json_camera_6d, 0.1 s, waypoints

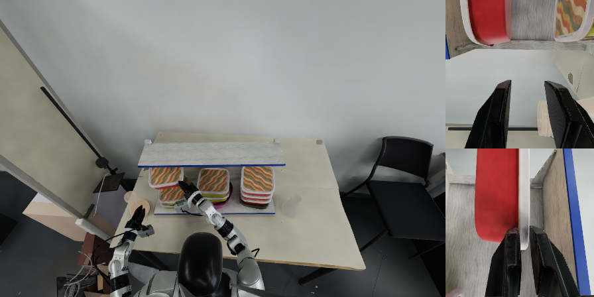R -186 154 872, -73 -52 45, -3 -62 -78, 9. L -357 268 875, 17 -74 65, 1 66 75, 28. Camera 1016, -1 -65 -76
{"right": {"position": [-0.186, 0.154, 0.872], "rotation": [-0.687, 0.582, -0.435, -0.033, -0.623, -0.781], "gripper": 0.009}, "left": {"position": [-0.357, 0.268, 0.875], "rotation": [0.986, 0.117, -0.118, 0.011, 0.660, 0.751], "gripper": 0.028}}

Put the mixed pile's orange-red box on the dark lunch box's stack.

{"right": {"position": [-0.184, 0.150, 0.869], "rotation": [-0.690, 0.579, -0.434, -0.023, -0.617, -0.786], "gripper": 0.000}, "left": {"position": [-0.358, 0.268, 0.875], "rotation": [0.986, 0.116, -0.118, 0.013, 0.660, 0.751], "gripper": 0.029}}
